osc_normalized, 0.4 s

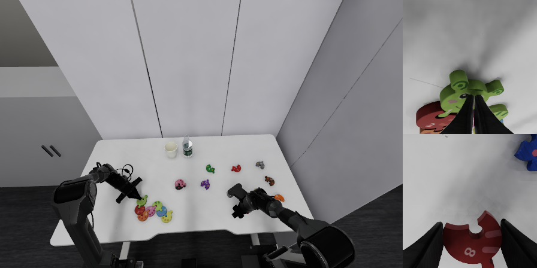R 216 -227 55, 20 7 -98, 53 -85 5, 51. L 303 268 27, -19 -51 -84, 67 -69 27, 0. Camera -81 -15 880, 69 -4 -72, -5 -100 1

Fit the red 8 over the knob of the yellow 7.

[0.007, 0.317, 0.005, -0.063, 0.073, 0.445, 0.19, 0.000, 0.000, 0.000, 0.000, 0.000, 0.000, 1.00]
